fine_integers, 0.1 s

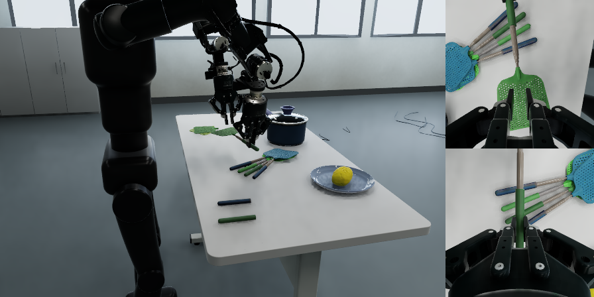R 380 -125 111, 0 26 -97, 97 24 7, 13. L 342 30 144, 9 -24 -97, -99 -11 -7, 19. Camera 69 -1220 509, 18 92 -35, 98 -19 0
37976,-12481,11058,-18229,-23460,-3081,1311,34199,3042,14431,22289,-20101,3521,1907

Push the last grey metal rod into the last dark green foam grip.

38359,-12827,10573,-19164,-22649,-3225,0,34220,5287,14453,21616,-21011,3010,2006
